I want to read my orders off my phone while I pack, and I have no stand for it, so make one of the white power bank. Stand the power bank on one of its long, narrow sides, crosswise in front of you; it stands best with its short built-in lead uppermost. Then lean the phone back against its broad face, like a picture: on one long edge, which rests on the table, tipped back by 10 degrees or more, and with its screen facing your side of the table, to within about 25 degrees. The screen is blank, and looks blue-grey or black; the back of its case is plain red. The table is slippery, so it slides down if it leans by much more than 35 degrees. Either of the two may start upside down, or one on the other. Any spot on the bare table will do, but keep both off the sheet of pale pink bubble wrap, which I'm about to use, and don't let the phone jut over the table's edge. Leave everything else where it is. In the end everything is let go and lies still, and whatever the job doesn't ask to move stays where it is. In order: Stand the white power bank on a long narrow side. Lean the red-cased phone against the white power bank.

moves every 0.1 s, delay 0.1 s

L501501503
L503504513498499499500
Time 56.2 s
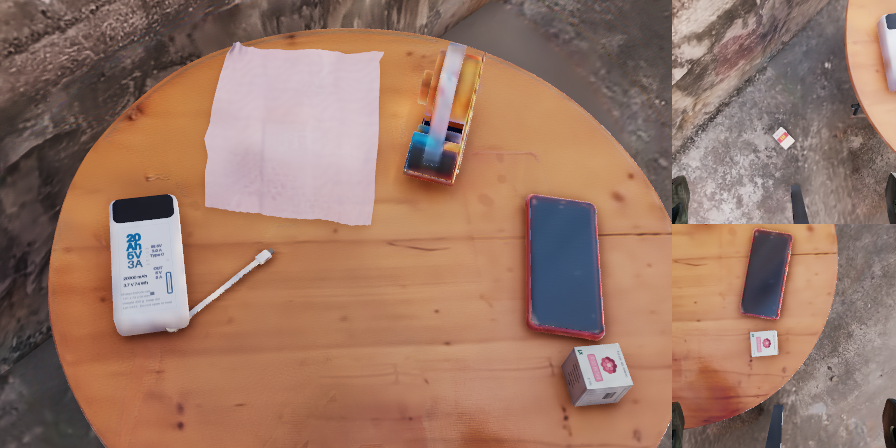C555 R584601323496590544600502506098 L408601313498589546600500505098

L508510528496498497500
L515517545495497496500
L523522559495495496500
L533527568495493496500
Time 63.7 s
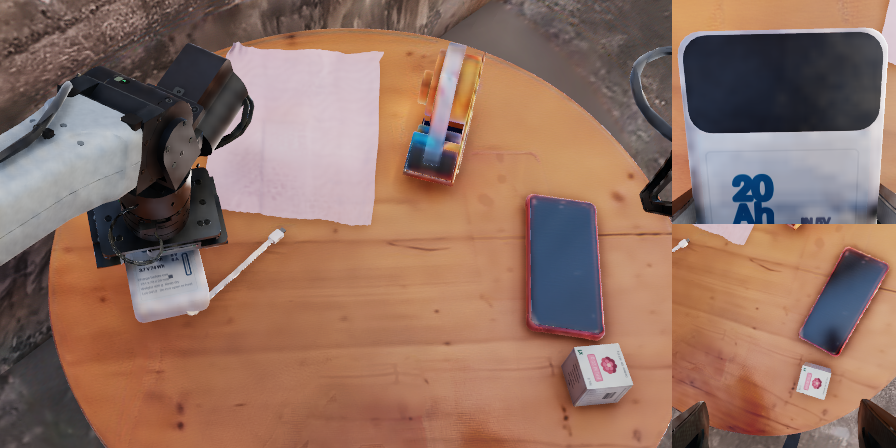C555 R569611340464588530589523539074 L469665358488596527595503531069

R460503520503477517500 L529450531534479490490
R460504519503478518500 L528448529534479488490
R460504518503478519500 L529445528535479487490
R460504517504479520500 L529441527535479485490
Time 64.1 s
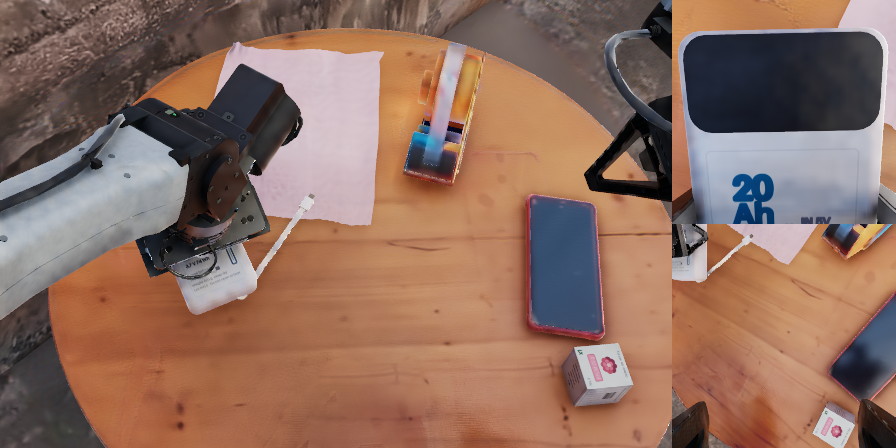C555 R560615347447582522576534556074 L477665362486590542589493545069

R460504516504479521500 L529437526536479483490
R460504515504480522500 L529435524536480481490
R460504514504481523500 L528433522536480480490
R470499508504486518500 L521434521531485483490
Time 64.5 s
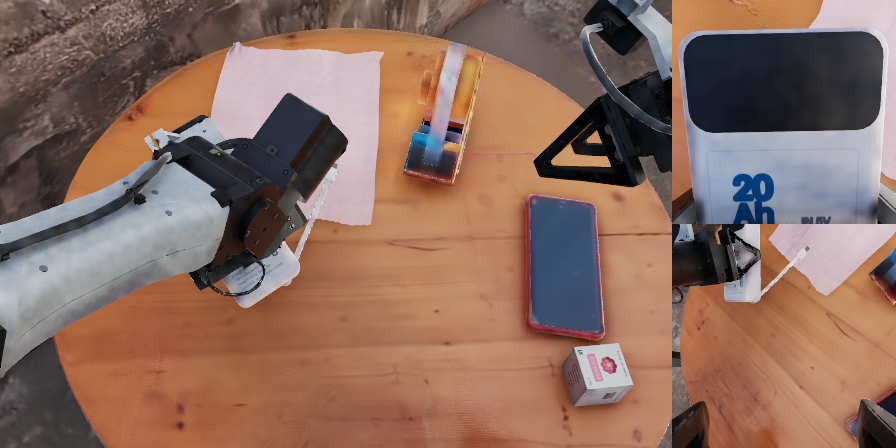C555 R551619354431572513559543569074 L485664363486582555580477555069

R470499507504487518500 L521429520531485482490
R478494503504491514500 L514431519527488484490
R474498507503489517500 L517429517529486482490
R471504509503488520500 L522428514531485480490
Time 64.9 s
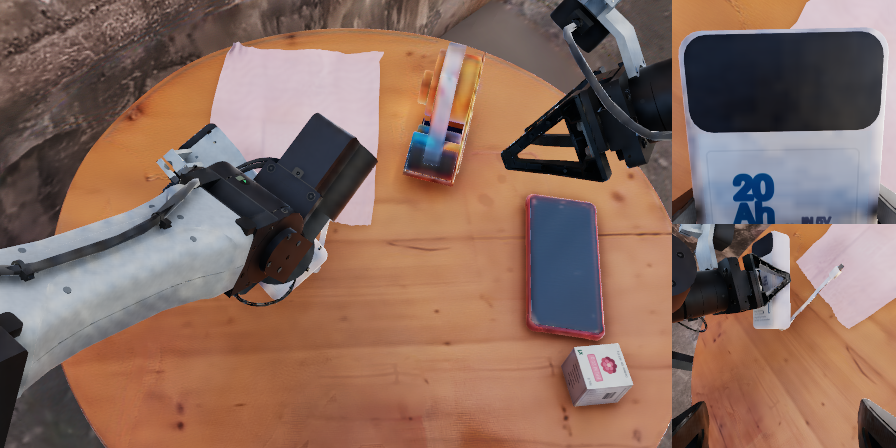C555 R545621358422562509546546576074 L490662364486576564572463559069

R475503507501490517500 L519429514529488482490
R475505505501490518500 L521428512529488480490
R481496501502492514500 L514430513526490483490
R485492501502494512500 L510430515524491485490
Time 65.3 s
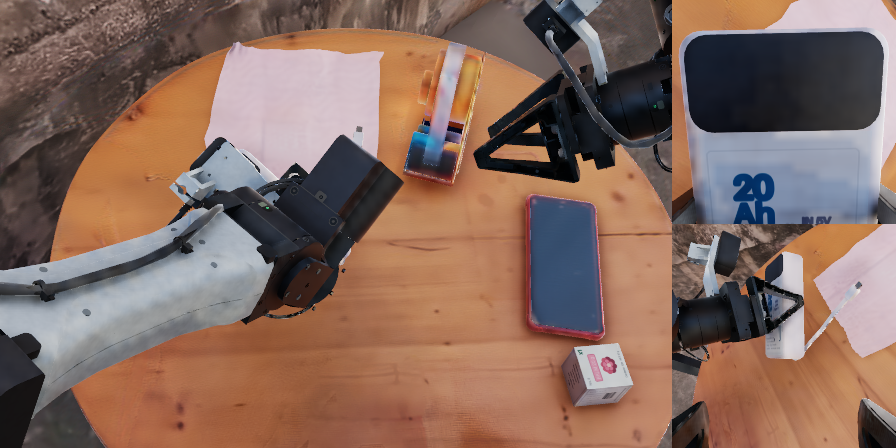C555 R540626362415552503533549581074 L495660363487570570564451560069

R483495501501494513500 L511429513525490483490
R481499502501494515500 L514428511526490482490
R483501501499494513500 L514430510524491483490
R484502501499495512500 L515429509524492483490
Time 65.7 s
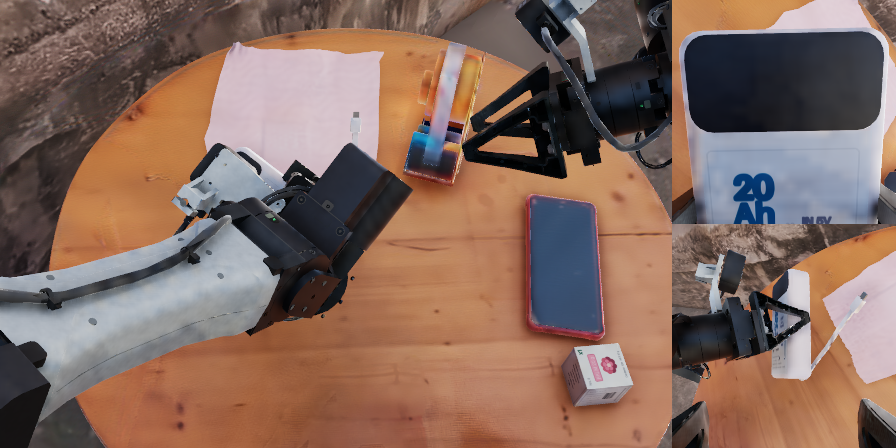C555 R537626364411545501525548584074 L497659363487566574557444560069

R486500501499495512500 L513429510523492483490
R488496499499496510500 L511429510524491482490
R490495498499497508500 L511429509524491482490
R492494495497498507500 L512429508524491482490
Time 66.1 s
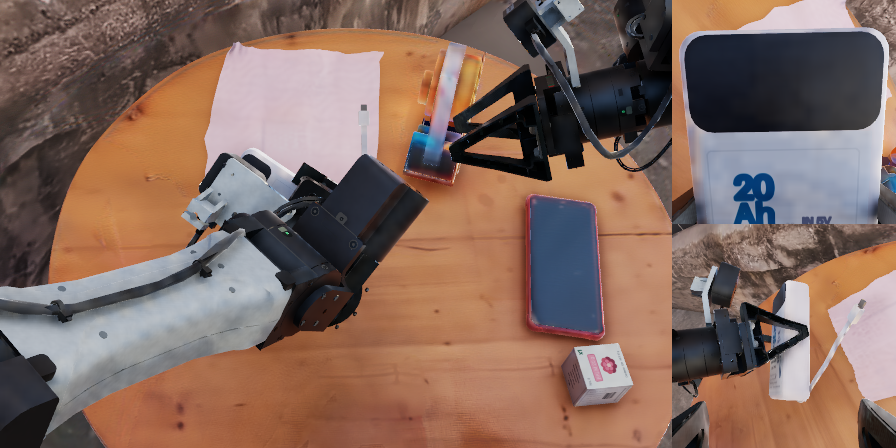C555 R535628365408540499520547586074 L500657362488562577551437559069

R493494495497498506500 L512429507523492482490
R494494495497498506500 L512428507523492481490
R494495495497498505500 L510430507522492482490
R495496495497499504500 L507431508521493484490
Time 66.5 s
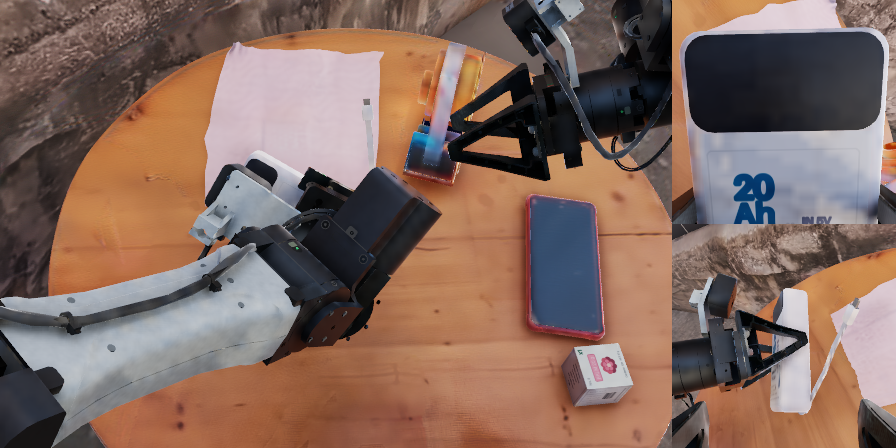C555 R534627365407537499518547586074 L502656362488558580545431557069

R496498496497499503500 L506432509520494486490
R498500498 L504434509518495487490
L504434509518495488490
L504434509518495488490
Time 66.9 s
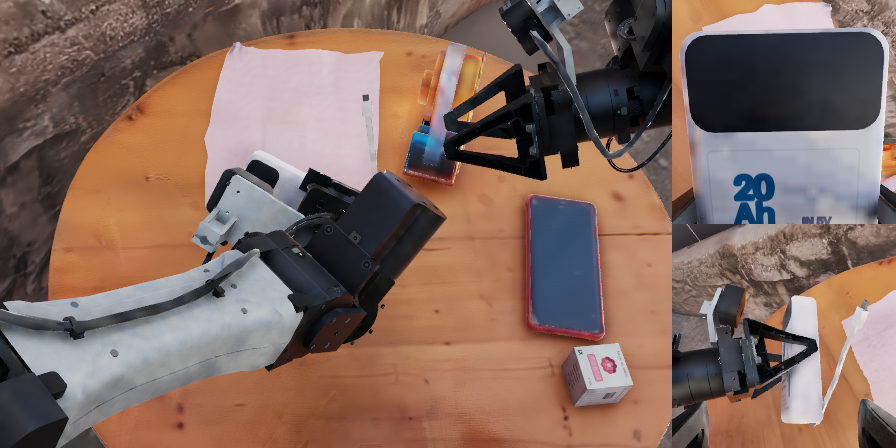C555 R533626364406534497515550585074 L503655361488557582542428556069

L504434509517495488490
L505438508516496488490
L505448507513497490490
L505463506510499492490
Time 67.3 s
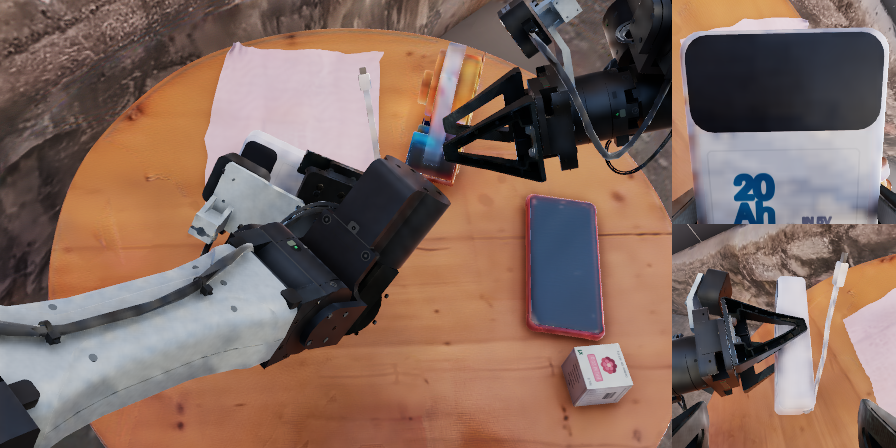C555 R533627364406534496515551585074 L503646362489550586536422551069

L504481505505500496490
L504495504
L503502502
L502504501
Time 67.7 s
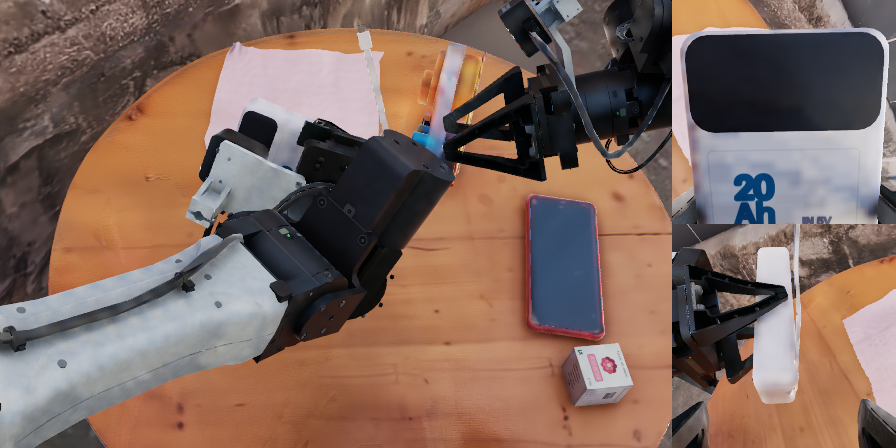C555 R533627364406534496515550585074 L503637364490544589530416545069

L502506500
L501507500
L501507500
L501507500
L501507500
L501507500
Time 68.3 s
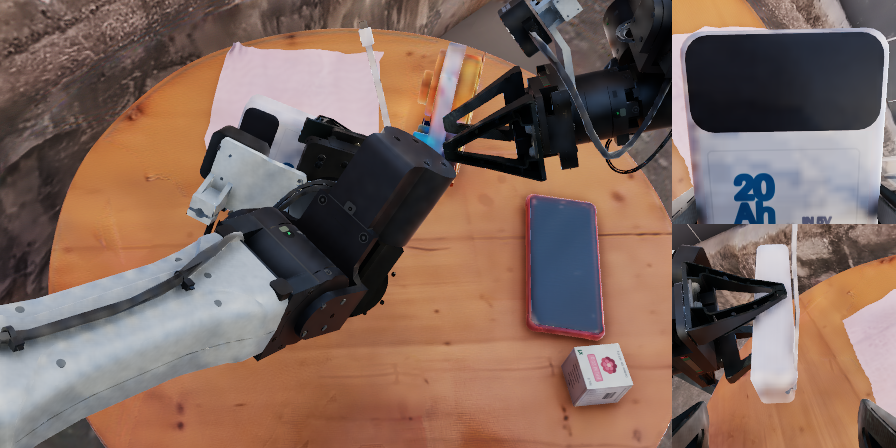C555 R533627364406534497515550585074 L504637364490544589530416545069

L501506500
L500506500
L500506500
L500506500
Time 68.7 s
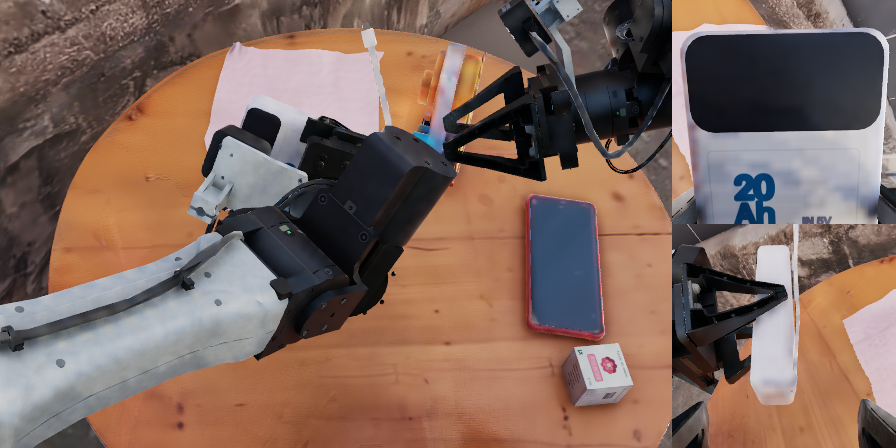C555 R533627364406534497515550585074 L504637364491544589531416545069

L500505500
L500505500
L500503500
hold
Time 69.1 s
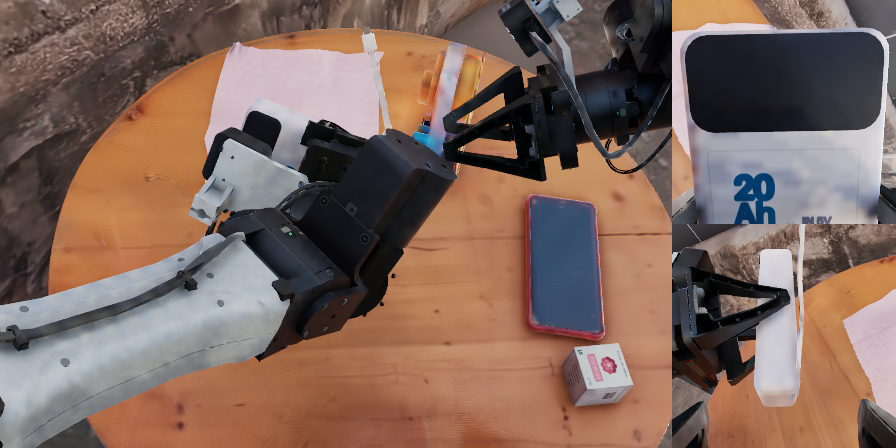C555 R533627364406534497515550585074 L504638364491545589532417546069

hold
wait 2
R492504497
R483508495
R473512490
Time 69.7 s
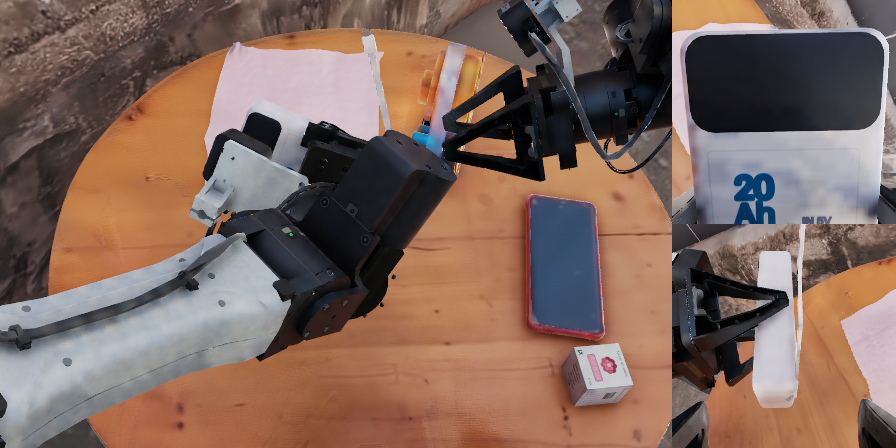C555 R532628364406534497515550585074 L504638364491545589532417546069

R468506489502499500500
R474495493505499500500
R480491498506500500500
R485493499505502500500
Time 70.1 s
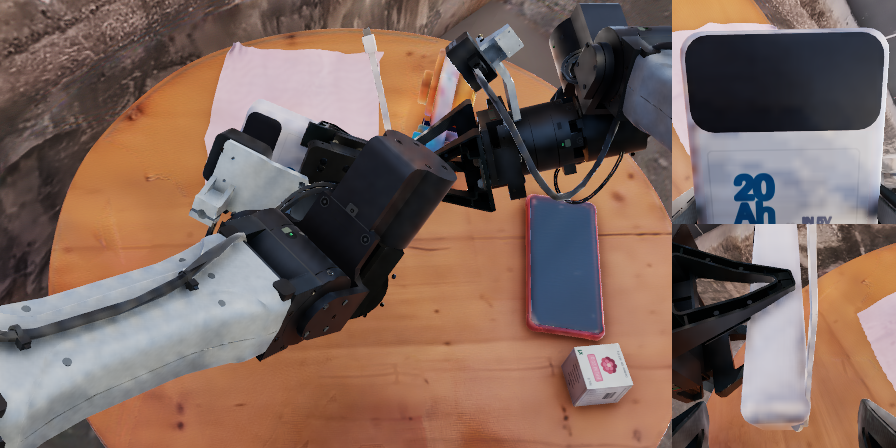C555 R523634361406534493513552584074 L504638364491545589532417546069

R487497496502502500500
R486496495
R489492497
R491491498503501500500
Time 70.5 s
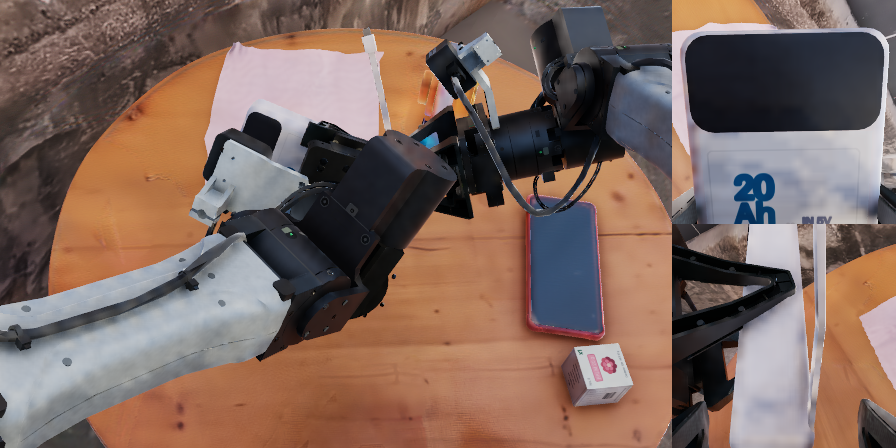C555 R519637361406534494514552584074 L504638364491545589532417546069

R493490497503501500500
R492491496
R490492495
R490492495
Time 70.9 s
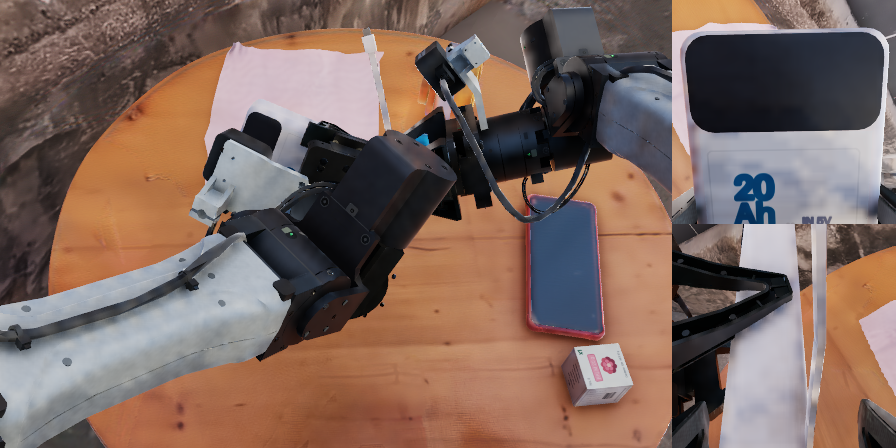C555 R517638361406534495514552584074 L504638364491545589532417546069

R493491495
R496489496
R498488496
R499487496
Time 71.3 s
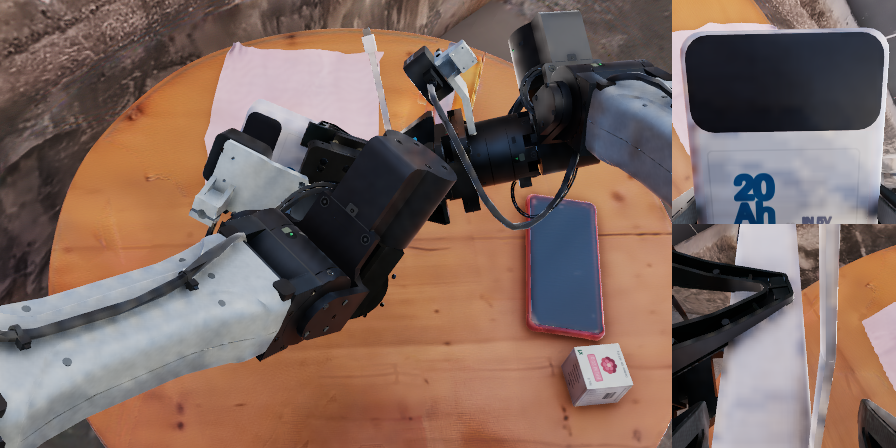C555 R515639361406534494514552584074 L504638364491545589532417546069

R499488496
R498489497
R498494498
hold
